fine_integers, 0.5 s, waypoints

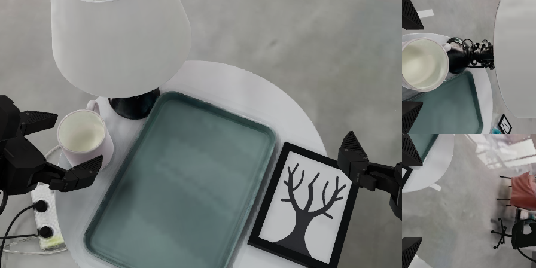R 479 -239 215, 80 11 -59, 15 -99 2, 108. L 490 224 73, 61 -46 -64, -59 -80 0, 108. Camera 155 -9 849, 42 4 -91, 10 -100 0
47919,-23942,21524,-27497,-2186,-13963,10780,48957,22356,7338,24963,-8201,11619,10774

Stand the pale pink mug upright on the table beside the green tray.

47919,-23942,21524,-27497,-2186,-13963,10780,44728,25780,14511,24982,-8216,11707,10756
